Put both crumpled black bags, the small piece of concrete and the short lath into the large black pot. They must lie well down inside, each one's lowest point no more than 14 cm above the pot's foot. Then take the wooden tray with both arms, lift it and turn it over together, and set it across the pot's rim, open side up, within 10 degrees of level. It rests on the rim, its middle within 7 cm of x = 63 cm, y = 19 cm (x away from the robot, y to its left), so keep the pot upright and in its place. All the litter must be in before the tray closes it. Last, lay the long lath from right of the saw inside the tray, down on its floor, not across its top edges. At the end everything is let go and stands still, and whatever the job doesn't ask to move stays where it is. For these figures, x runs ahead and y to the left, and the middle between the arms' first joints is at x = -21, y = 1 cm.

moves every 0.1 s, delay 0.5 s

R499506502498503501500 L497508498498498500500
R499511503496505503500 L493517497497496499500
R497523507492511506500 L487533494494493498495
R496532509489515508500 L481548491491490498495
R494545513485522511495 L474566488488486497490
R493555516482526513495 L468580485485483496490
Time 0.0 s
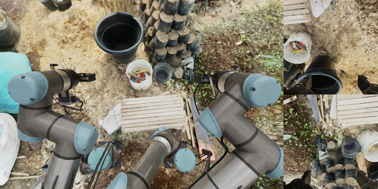C573 R575647313504587549400503502088 L435647315502586551400501502087

R492563518479530515491 L463591483483480495488
R491568520477533516491 L460598482482479495490
R490571520476534517491 L459602480481478495488
R490572521475535518493 L458604480481478495490
R489572521475536518493 L458605479481477495489
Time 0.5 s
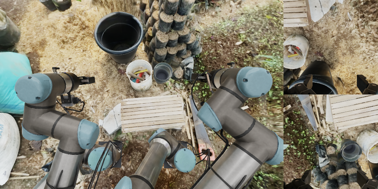C573 R574654315503591541401497514088 L431658313500590545400503494084

R489573521474536518494 L458605479481477494491
R489573521474536518493 L460606479482478495488
R489573521474536518494 L461606480482479495490
R488572521475535518493 L467608482485482495491
R488572521475535518494 L471610484487484496492
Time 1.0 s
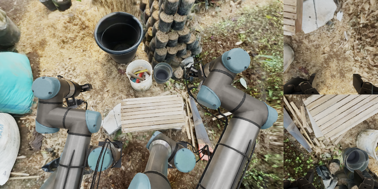C573 R571676321495599516415487551077 L418690307497597525405504470070

R488573521475535518493 L479610488490488497500
R488573522475536518494 L485610490493492498500
R488581521476534517492 L491600493495495499500
R487588520477533517493 L495591495497497499500
R486596517481527514495 L497573496
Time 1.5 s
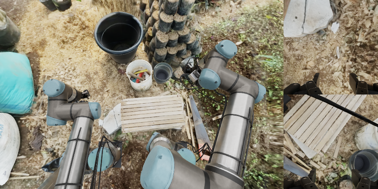C573 R568698328478597495442491581070 L407722302498600506414502450058

R486603513485521511500 L499558497
R486604508489514507500 L499539498
R486604505493509504500 L500524499
R487595502496505502500 L500513499
R488586500498502501500 L500506500
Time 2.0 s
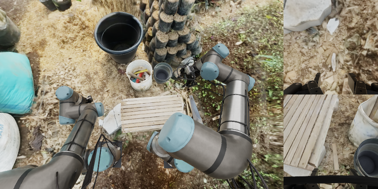C573 R564722334457589483474506596061 L403752300500600500417500444056

R490569499 L500503500
R492555499
R494537499
R496523500
R498513500
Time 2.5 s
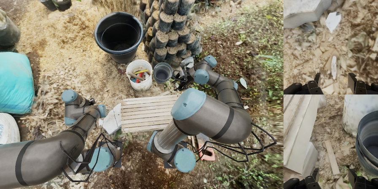C573 R561749336450584481485513598060 L403761300500600500418500443056

R499506500
R499503500
hold
hold
hold
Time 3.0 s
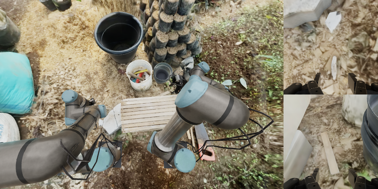C573 R559765336450584481485514598060 L403762300500600500418500443056

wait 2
R497504499503498502500 L500507499
R494507498505495503500 L501515497
R490513497509492505500 L502524496
R487517496511489506500 L502530495
R486517496510490505500 L502528495
R487516496509492504500 L502524496
R489514496506495503500 L501520497
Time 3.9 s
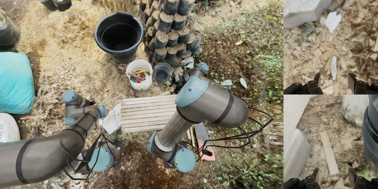C573 R558766336449584481484513598060 L403762299500600500418500443056

R491513497504497502500 L501516498
R493511498502498501500 L501514499
R494510498 L501512500
R495507499501499500460 L501509500500500500460
R496506499500499500460 L500507500500500500460
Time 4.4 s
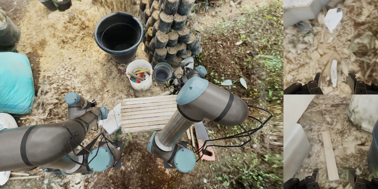C573 R554771335447583484475502597060 L404770298500600500418500443056

R498503499500500500460 L500505500500500500460
R499502500 L500503500
R499501500500500500460 L500502500500500500460
R500501500500500500467 L500502500500500500469
R500500500500500500477 L500501499500500500483
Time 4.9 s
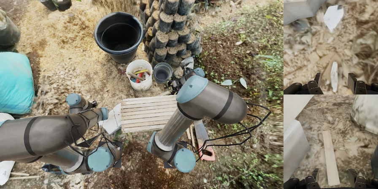C573 R552773334446583485474500596060 L404773298500600500418500443056

R500500500500500500477 L500501499500500500484
R500500500500500500477 L500499499500500500488
L500499499500500500488
R503491500 L500490499500500500489
R506483501 L500478498
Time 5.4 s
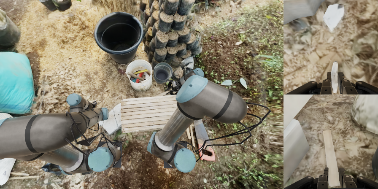C573 R552774334446583485473500596023 L404774298500600500418500443012

R513465500 L500461500500500500493
R520450500 L499445502
R525432498 L497428509
R528418497 L495416515
R526415496 L493415518
R523417496 L493417521
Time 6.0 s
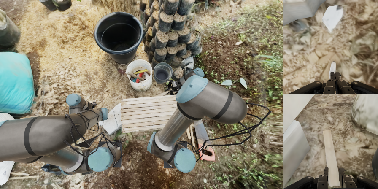C573 R552772334446583485473501596023 L404771297500600499418500443000

R518430497 L493431518
R514442497 L494443516
R510460498 L496461511
R506475499 L498475507
R504486499 L499486504
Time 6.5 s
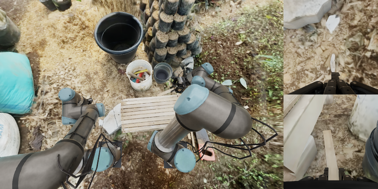C573 R559754334446583485473500596023 L403752301500600500418500443000

R503492500 L499492502
R502496500 L499495501
R502497500 L499497500
R501498500 L499498500
hold
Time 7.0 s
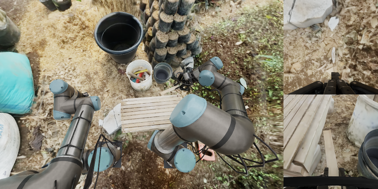C573 R563738333446583485473500596023 L401737305500600500418500443000

hold
hold
hold
hold
L501502500500497500500
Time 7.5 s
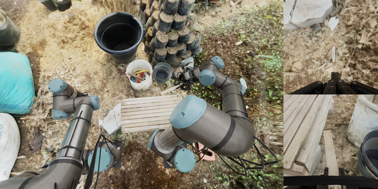C573 R563737333446583485473500596023 L401735305500600500418500443000

L501503499500493500500
L502506498500486500514
L502509496500481500509
L503512495500473500519
L504514494500467500519
L504516494501461499520
L505517493501458499517
L505518493501455499524
L505518492501454500519
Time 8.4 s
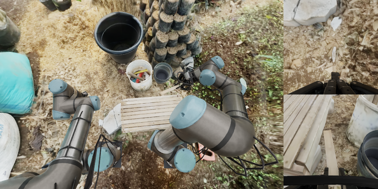C573 R563736333446583485473500596023 L401736305500600500425500433008

L505519492500454500524
L505519492500454500520
L505519492500454500524
L505519492501454500519
L505519492501454500524
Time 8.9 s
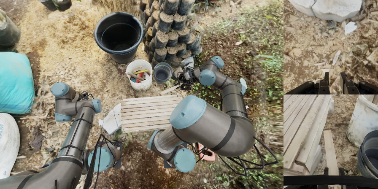C573 R563737333446583485473500596023 L402741303500600501459501409028

L505518492501454500520
L505519492501455499523
L504519493501456499519
L504528494500463499516
L503538495500470500512
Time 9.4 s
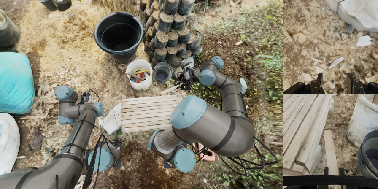C573 R563737333446583485473500596023 L403746301499600502501502400051

L502540496500480500507
L502539497500488500500
L501529498500494500500
L501519498
L501511498
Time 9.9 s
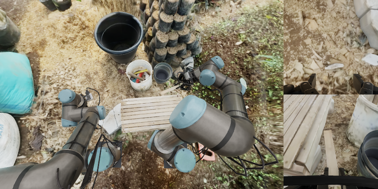C573 R563737333446583485473500596023 L405753299499600502548503412077

L501506499
L501503499
L501502499
hold
hold
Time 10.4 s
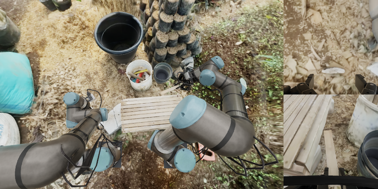C573 R563737333446583485473500596023 L405761299498600502556503417080

hold
hold
hold
L499507500
L499515501
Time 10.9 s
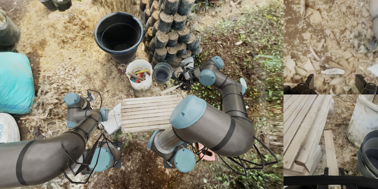C573 R563737333446583485473500596023 L405762298498600502556503418080

L498525501499500499500
L498533501
L499532501
L499529501
L499523501
L499518500
L500514500
L500511500
L500508500500500500462
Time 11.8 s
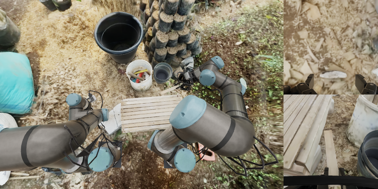C573 R563737333446583485473500596023 L405770299499600501556502417080

L500506500500500500462
L500504500500500500462
L500503500
L500501500500500500472
L500501500500500500480
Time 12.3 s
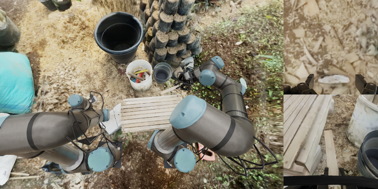C573 R563737333446583485473500596023 L405775299499600501556501417080

L500493500500500500467
L500485500500500500467
L500470502500500500460
L500456504500500500460
L501441510500500500460
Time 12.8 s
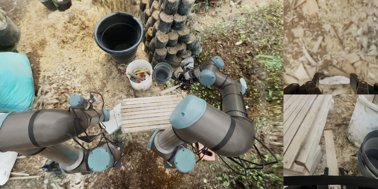C573 R563737333446583485473500596023 L405776299499600501556501417062

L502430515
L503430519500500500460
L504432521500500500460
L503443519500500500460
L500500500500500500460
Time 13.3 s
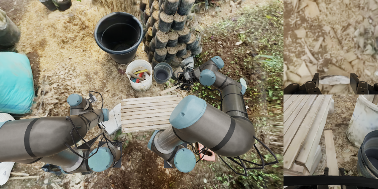C573 R563737333446583485473500596023 L405770299499600501556501417060

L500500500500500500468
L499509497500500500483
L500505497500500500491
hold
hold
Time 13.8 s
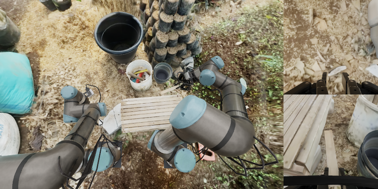C573 R563737333446583485473500596023 L406751304499600500556501417017

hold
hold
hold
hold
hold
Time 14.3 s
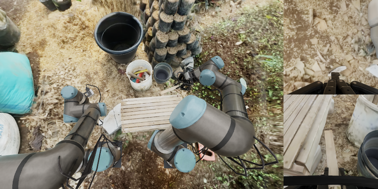C573 R563737333446583485473500596023 L406753303499600501556501417001

L500500500500504500500
L500502499499508500500
L500504498499515500514
L501506497498522500500
L501509495497530500509
L502510494497537500509
L502512494496542500506
L503513493496545500500
L503513493496547500508
L503513493496548500510
L502513493496548500511
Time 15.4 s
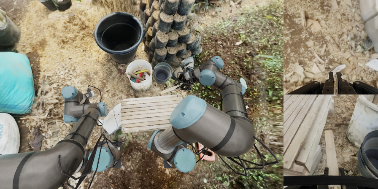C573 R563737333446583485473500596023 L406754303499600499538500408014

L502513493496548500509
L502512493496543500509
L502511494496539500507
L502509495497531500506
L501508496498525500500
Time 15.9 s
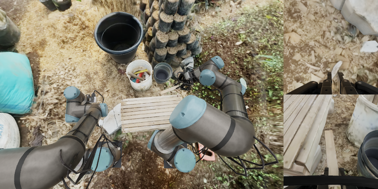C573 R563737333446583485473500596023 L407758301498600496492496400017

L501506497498517500500
L501504498499510500500
L500503499499506500500
L500502499
hold
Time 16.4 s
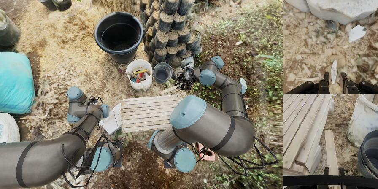C573 R563737333446583485473500596023 L407761299496600494453493412026

hold
hold
hold
hold
hold
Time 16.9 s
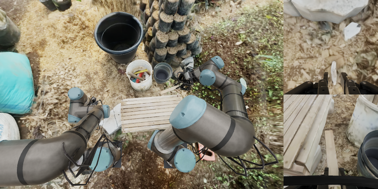C573 R563737333446583485473500596023 L407762299496600493445492417027

hold
L500508500
L500516500
L500524499
L499529499
L499526499
L499522499
L499518499
L499515499
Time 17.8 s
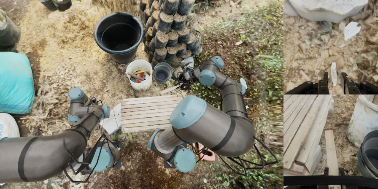C573 R563737333446583485473500596023 L407764298495600493445492417027

L499513499
L499511499
L499508499500500500473
L500506499500500500473
L500504500500500500473
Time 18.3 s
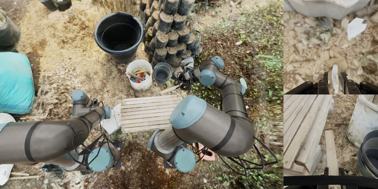C573 R563737333446583485473500596023 L407771298495600493445492417027

L500502500
L500501500500500500482
L500500500500500500487
L500500500500500500487
L500500500500500500487
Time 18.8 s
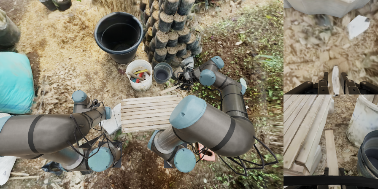C573 R563737333446583485473500596023 L407774298495600493445492417018

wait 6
L500500500500500500514
L500500500500500500512
L500500500500500500512
L500500500500500500512
L500500500500500500510
hold
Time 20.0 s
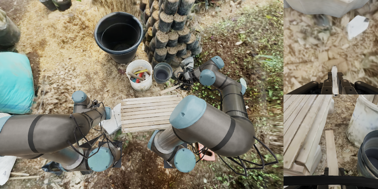C573 R563737333446583485473500596023 L407774297495600493445491417013

hold
hold
hold
hold
hold
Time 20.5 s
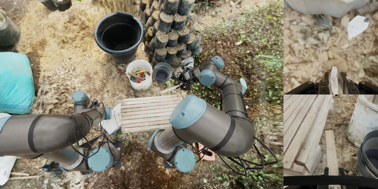C573 R563737333446583485473500596023 L407774297495600493445491417025

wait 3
L500501500
L499501501
hold
L499502501
hold
L499501501
L499501501
hold
L499501501
hold
L499501501
hold
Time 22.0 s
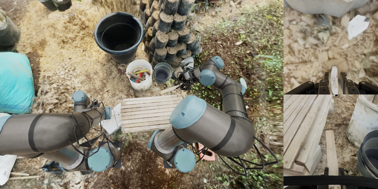C573 R563737333446583485473500596022 L407774298495600493445491417025

hold
L500501500500500500475
L500500500500500500475
L500500500500500500475
L500500499
L501500499500500500485
L501500499500500500486
L501500499500500500486
